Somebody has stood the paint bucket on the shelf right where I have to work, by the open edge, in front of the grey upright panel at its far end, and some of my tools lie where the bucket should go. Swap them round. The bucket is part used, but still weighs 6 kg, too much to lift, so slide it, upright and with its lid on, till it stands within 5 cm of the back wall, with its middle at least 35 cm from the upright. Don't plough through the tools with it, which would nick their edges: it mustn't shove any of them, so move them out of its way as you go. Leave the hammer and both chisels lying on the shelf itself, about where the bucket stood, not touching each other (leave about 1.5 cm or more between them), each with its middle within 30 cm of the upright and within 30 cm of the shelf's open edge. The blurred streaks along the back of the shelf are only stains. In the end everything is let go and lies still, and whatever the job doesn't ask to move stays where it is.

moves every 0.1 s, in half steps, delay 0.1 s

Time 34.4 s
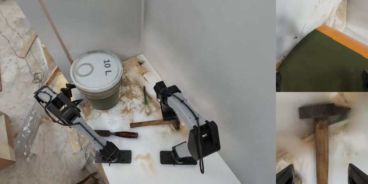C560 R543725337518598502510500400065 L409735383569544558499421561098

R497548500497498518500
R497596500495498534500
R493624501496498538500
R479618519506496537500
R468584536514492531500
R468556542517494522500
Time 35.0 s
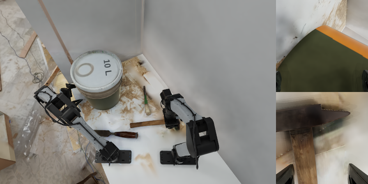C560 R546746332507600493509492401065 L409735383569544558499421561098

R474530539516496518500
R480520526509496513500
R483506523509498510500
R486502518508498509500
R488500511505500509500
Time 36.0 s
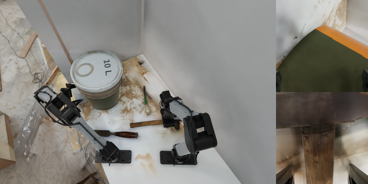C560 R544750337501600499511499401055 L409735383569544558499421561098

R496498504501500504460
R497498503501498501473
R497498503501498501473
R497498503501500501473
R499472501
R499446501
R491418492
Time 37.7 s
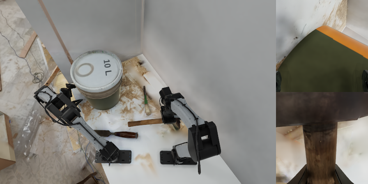C560 R541737334498600498510499401028 L409735383568544558499421561098

R504494504
R503498503
hold
hold
hold
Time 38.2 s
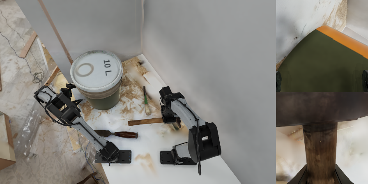C560 R541736335500600499510500400028 L409735383568544558499421561098

hold
R492482485501480501490
R485464468501462501490
R477470443499438501490
R472488426497422500490
R460520415493412498490
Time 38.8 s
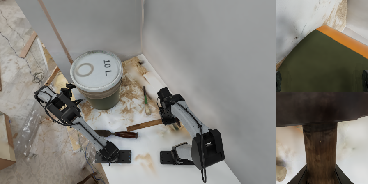C560 R537730330498600504533505406028 L409735383568544558499421561098

R453544408490408495490
R435552405490408495490
R420550410495410497490
R417552421497426500490
R423558432499440501490
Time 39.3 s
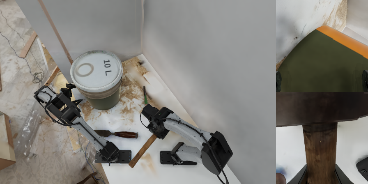C560 R524736312500600500579500439028 L409735383568544558499421561098

R454568458497468500490
R479572479497488500490
R495562497
R497552500
R499538501
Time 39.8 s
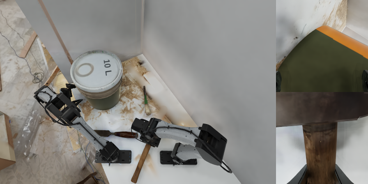C560 R517746305500600500591500458028 L409735383568544558499421561098

R500532500
R503526497
R507524496
R509522495497504497537
R510520494497504497537
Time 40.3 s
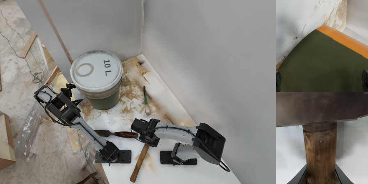C560 R515748306498600501590502457031 L409735383568544558499421561098

R513520494496502496531
R515520492496502496500
R515520492495502494500
R512516492495500494500
R506510495
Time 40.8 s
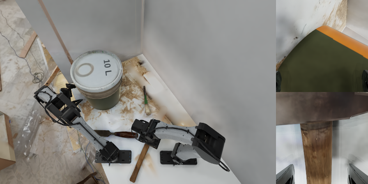C560 R516749306499600501590501457064 L409735383568544558499421561098

R502480496
R502452496
R498416515501494501500
R491386538505488503500
R492402582510474499500
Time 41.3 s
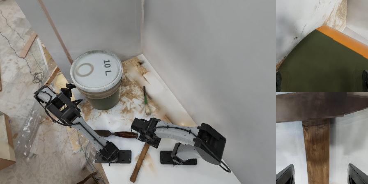C560 R515743307498600501590502456064 L409735383568544558499421561098

R500430612513460491500
R510458635515452484500
R508470645518444484500
R503464652519442488500
R498458657520440493500
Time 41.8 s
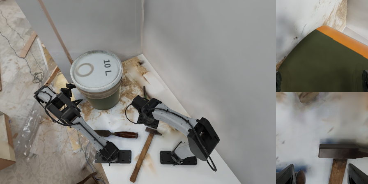C560 R515732331501600508596502471064 L409735383568544558499421561098

R495456651520442496500
R493456643521444497500
R494464614519450497500
R494472593517456495500
R495480558513468497500
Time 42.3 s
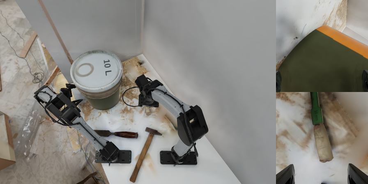C560 R515726357499598518600501497064 L409735383568544558499421561098

R494486535510478499500
R494488521507486499500
R493486519507490502500
R495488518507494502500
R495488518507494502500
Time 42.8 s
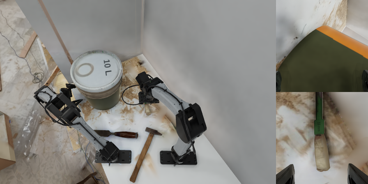C560 R515726361499598520600500507064 L409735383568544558499421561098

R493488517505496503500
R495490512
R497496505
hold
hold
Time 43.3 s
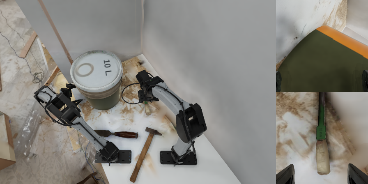C560 R515724363497597523600501509064 L409735383568544558499421561098

R500504497
R500504497
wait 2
R500550497
R500598494
R502632493
R499634499
R489590512507500505500
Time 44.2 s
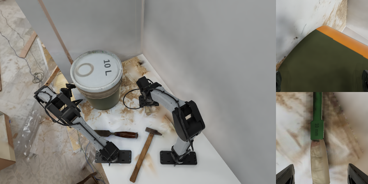C560 R516742360500598518600498509064 L409735383568544558499421561098

R486554520511500506500
R486526520511500506500
R489516512507500505500
R496512501
R499510496
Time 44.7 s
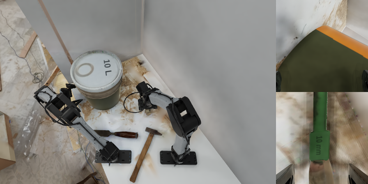C560 R515749363498597523600500509064 L409735383568544558499421561098

R502510493
R502510490
R502510490
R502508490
R500504494499500499460
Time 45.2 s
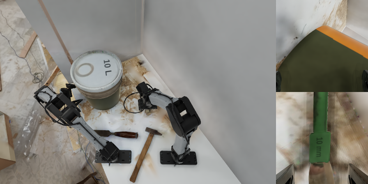C560 R515750363498597523600500509064 L409735383568544558499421561098

R500502497500500500460
R500500497500500500460
R501500499500500500474
R500500500500500500474
R500500500500500500474
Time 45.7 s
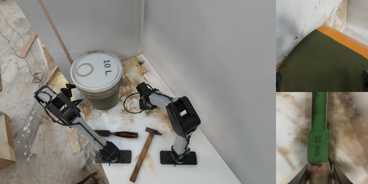C560 R515750362498597523600500509027 L409735383568544558499421561098

R501474499
R500448500
R501420499
R497392503
R494404511507500505490
R492426512510500505490
R497456505505500503490
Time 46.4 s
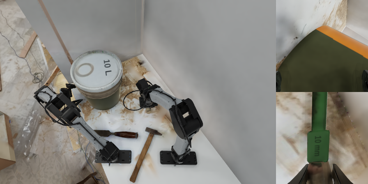C560 R515741362499598520600499509027 L409735383568544558499421561098

R498468504
R495468510507500505490
R492466515510500505490
R490468516510500505490
R492472515510500505490
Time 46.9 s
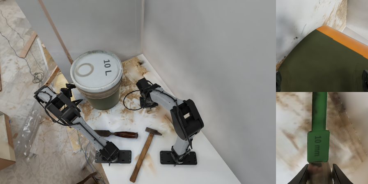C560 R516739361499598519600499509027 L409735383568544558499421561098

R495484510505500503490
R500496503
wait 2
R496496474499488499490 L508500501
R492488448499476499490 L516500500
R490478404499456499490 L523500499
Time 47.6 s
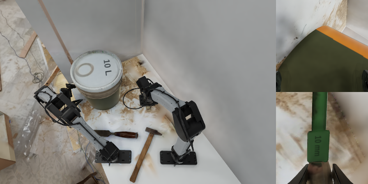C560 R515735362497597523599500510027 L410736383569544558499421561098

R487478365497440497490 L527492500
R490482341493426495490 L534478505500500497500
R495488334492420494490 L538470507499502493500
R503496334492416494490 L541468507497502487500
R510502333493414493490 L549466504494504481500
